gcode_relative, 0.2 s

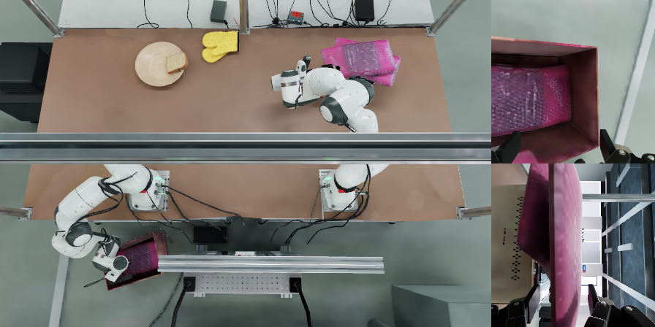R 551 -489 972, 22 -97 0, 0 0 100, 58. L -464 794 400, -13 42 -90, -27 86 44, 88. Camera -307 -9 2358, 25 0 -97, 0 -100 0

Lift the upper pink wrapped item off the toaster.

T1 G91 G1 X-0.3 Y-0.2 Z-0.3 A0.0 B0.0 C0.0 S17.8
T2 G91 G1 X0.1 Y0.4 Z22.6
